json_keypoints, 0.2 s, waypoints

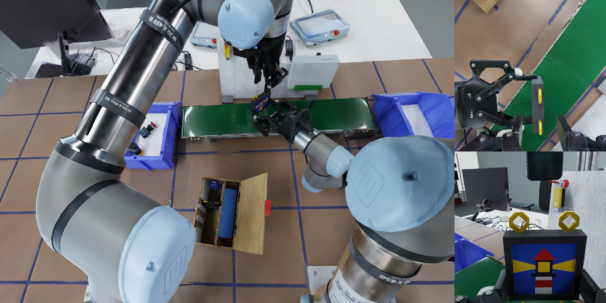R 616 -109 225, 77 61 -19, 62 -78 0, 72. L 617 -105 332, 0 0 -100, 79 61 0, 40. Camera 183 -26 814, 41 5 -91, -1 -100 -6
{"right": {"points": [523.3, -182.3, 247.0, 586.9, -72.9, 224.6, 644.2, -144.7, 224.9]}, "left": {"points": [616.2, -104.8, 452.4, 640.4, -86.8, 332.4, 592.6, -123.3, 332.4]}}

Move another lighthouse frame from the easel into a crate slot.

{"right": {"points": [523.2, -182.1, 247.1, 590.8, -77.6, 224.6, 640.3, -140.0, 224.8]}, "left": {"points": [617.3, -107.0, 440.2, 641.3, -88.5, 320.2, 594.1, -126.0, 320.1]}}
